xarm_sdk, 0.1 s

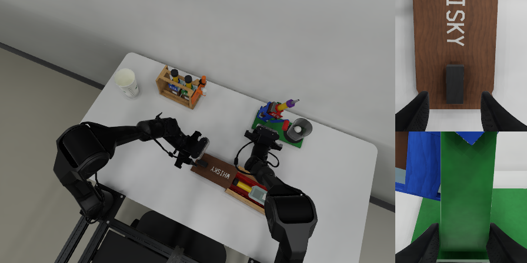R 509 -140 32, 89 1 -46, 1 -100 -1, 40. L 277 59 59, -5 -53 -84, -100 10 -1, 42. Camera 109 -19 869, 31 14 -94, 42 -91 0
right.set_servo_cartesian([509.5, -140.0, 32.1, -179.3, -62.5, -0.2])
right.set_gripper_position(341)
left.set_servo_cartesian([277.5, 58.7, 58.9, -179.5, -32.4, -95.8])
left.set_gripper_position(358)

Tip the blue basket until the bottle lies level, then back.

right.set_servo_cartesian([508.4, -115.9, 31.2, -180.3, -62.0, 3.6])
right.set_gripper_position(254)
left.set_servo_cartesian([277.5, 58.5, 58.9, -179.5, -32.4, -95.8])
